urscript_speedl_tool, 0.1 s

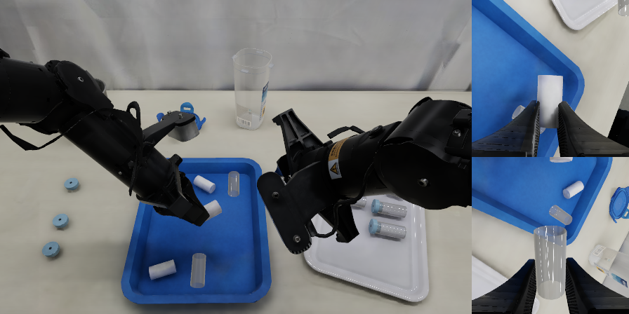R 71 341 272, -32 80 50, -46 -59 66, 22. L -55 380 250, 58 80 -12, 47 -46 -76, 14. Camera 506, 0 73 68, 100 -1 0

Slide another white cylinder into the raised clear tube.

speedl(in_tool([0.000, 0.000, 0.000, 0.00, 0.00, 0.00]), a=5) # right
rq_move(255) # right
speedl(in_tool([0.051, 0.109, 0.004, -0.34, -0.08, -0.32]), a=5) # left
rq_move(227) # left
